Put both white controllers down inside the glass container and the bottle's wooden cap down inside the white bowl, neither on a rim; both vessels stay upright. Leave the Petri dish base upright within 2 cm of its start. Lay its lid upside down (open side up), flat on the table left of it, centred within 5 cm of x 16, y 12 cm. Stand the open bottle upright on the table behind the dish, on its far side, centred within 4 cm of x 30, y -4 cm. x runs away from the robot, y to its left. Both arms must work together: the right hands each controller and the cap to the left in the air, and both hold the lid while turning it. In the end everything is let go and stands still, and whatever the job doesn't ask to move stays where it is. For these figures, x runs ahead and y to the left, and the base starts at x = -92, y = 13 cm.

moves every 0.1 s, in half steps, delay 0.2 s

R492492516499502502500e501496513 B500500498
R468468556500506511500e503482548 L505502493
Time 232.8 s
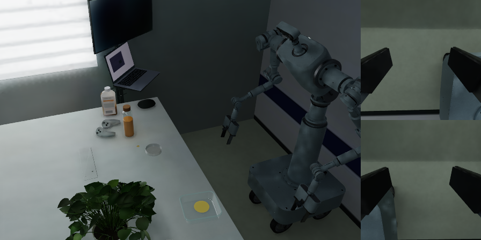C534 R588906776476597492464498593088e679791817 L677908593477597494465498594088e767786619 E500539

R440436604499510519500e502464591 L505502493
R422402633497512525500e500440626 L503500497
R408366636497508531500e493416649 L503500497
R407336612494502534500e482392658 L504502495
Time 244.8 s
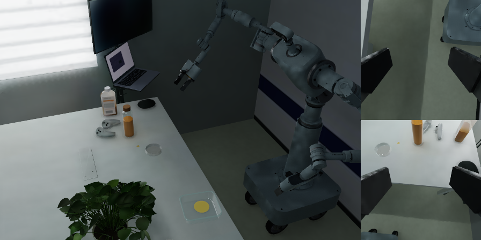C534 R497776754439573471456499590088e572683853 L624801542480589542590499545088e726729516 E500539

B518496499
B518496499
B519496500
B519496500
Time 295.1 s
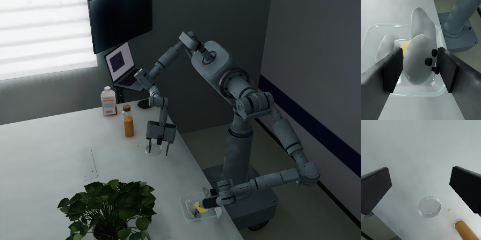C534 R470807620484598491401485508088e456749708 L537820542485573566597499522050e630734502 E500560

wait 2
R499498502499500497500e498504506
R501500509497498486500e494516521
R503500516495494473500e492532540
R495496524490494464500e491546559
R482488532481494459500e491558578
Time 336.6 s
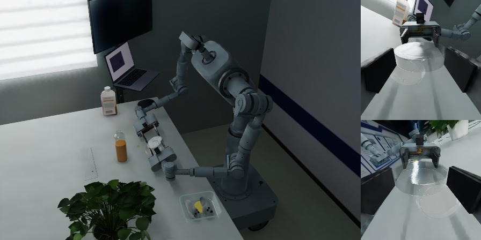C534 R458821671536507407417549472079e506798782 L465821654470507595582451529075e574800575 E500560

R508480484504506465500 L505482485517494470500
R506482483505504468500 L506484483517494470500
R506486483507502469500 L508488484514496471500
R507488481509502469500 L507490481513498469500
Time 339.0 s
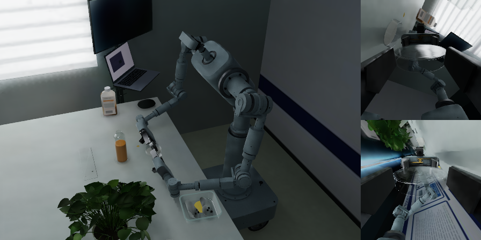C534 R458816642529504404549585518078e505799769 L465816624463502593451415482075e580796554 E500560

R500510483519514477500 L500514481498486470500
R500510483521512478500 L500514481497486467500
R500512483523512476500 L500514481498488465500
R499510485523512478500 L500512483496488469500
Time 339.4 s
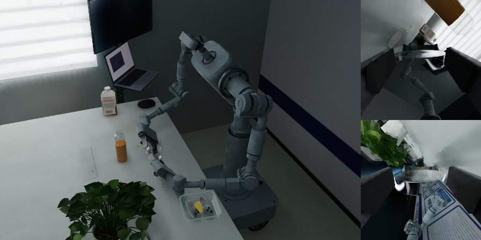C534 R458820638518517403568569525078e508800771 L464819619453516587431432476075e587794549 E500560

R498508487523510478500 L501512485496490471500
R498508489523508478500 L500510487494492468500
R498508489522508480500 L498510487494492468500
R498508489524508481500 L498510487494492470500
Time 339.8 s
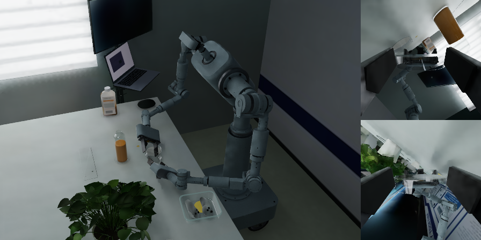C534 R457822636515530406580552529078e506799772 L464822616452529583420448471075e588792543 E500560

R498506489524508481500 L498510489494492470500
R495506490524506479500 L500508489492494468500
R497506490527506478500 L497508490491494465500
R494506492526504480500 L494512492492496468500
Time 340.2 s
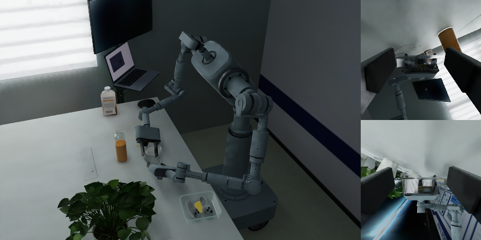C534 R457825634516546412589531532078e499798770 L464825613456544578411468468075e584788537 E500560

R494510494524502481500 L496514494492496469500
R494514494524504485500 L496516494489498473500
R495516496528504487500 L495516496486498474500
R493518495531500492500 L492520497482498474500
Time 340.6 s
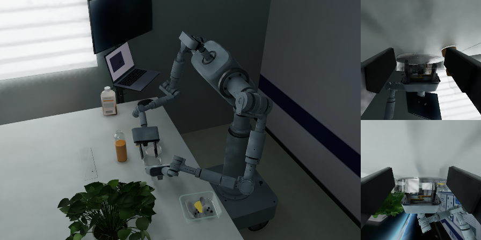C534 R456829633521560423594511534078e491795763 L464828612467559573407489466075e574785534 E500560

R491522495531500496500 L492524497478500477500
R495510496517500500500 L494512500487500489500
R497510497515500505500 L496512501485500495500
R498524499524500509500 L499524497476500491500
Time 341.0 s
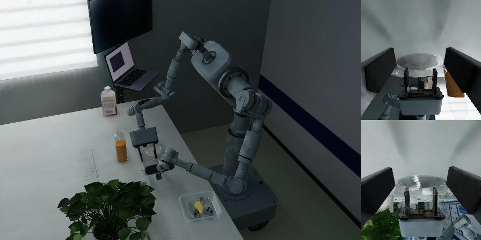C534 R455832633523574436594500534078e483792755 L463833611476573564406500466075e563783533 E500560

R497520497521500507507 L498522499479502493500
R499518497513500505500 L497518501487502495500
R499514497508500503500 L497514501492500499500
R501510498 L499512502
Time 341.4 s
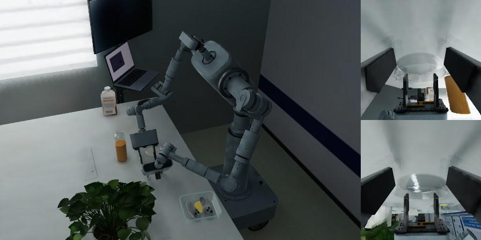C534 R454837633519583448594500534077e480790751 L463838610481583553406500466074e558782535 E500560

R501506498500500500514 L502506501500500500514
R501502498498500499512 L502500501500500500514
hold
hold
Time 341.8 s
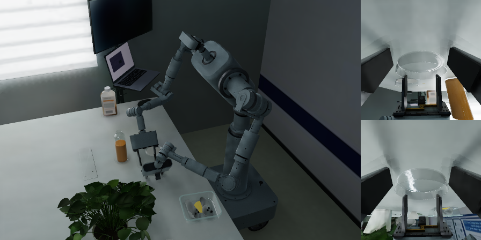C534 R454838633518584448594500534088e480790749 L462839611481583552406499466088e557782536 E500560

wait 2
R498488506 L502490494
R497478509 L503478491
R496476511 L502476488
R496476511 L502476488
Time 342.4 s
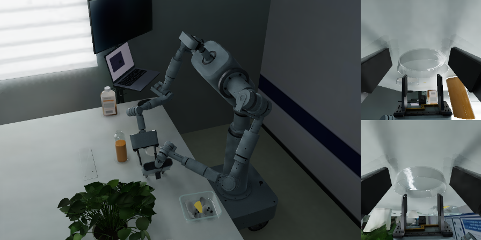C534 R455836634519584448594500534088e480790750 L463836611481583552406499467088e557782535 E500560

R494474511 L504474489
R494474511 L502474488
R494476511 L502476488
R496476511 L505476487
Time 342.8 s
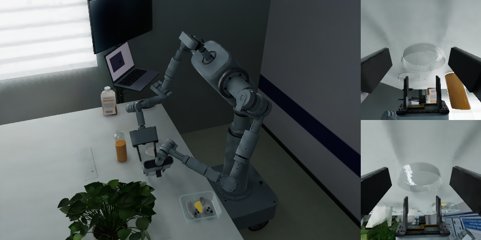C534 R454830637519584448594499534088e479790751 L464831608481583552406499467088e558781533 E500560

R498484506 L503484492
R497496501 L499496497
hold
hold
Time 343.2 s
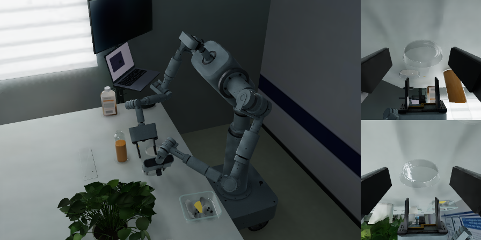C534 R453828638519584448594500534088e478789752 L465828607481583552406499467088e558780532 E500560

hold
hold
hold
hold
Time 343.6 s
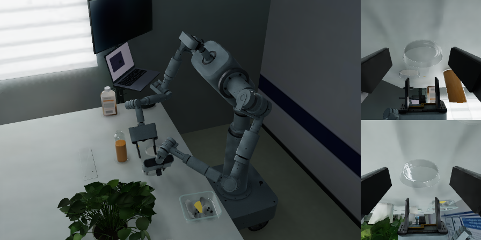C534 R453828638519584448594500534088e478789752 L465828607481583552406499467088e558780532 E500560

hold
hold
hold
hold
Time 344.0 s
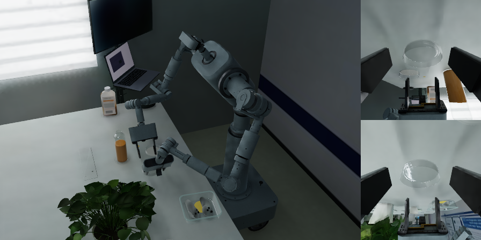C534 R453828638519584448594500534088e478789752 L465828607481583552406499467088e558780532 E500560

hold
hold
hold
hold
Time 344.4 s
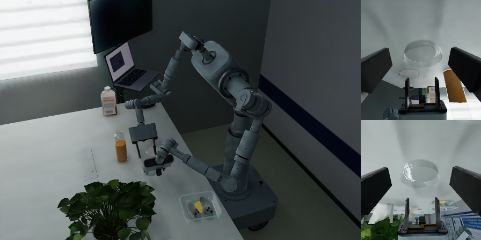C534 R453828638519584448594500534088e478789752 L465828607481583552406499467088e558780532 E500560

done
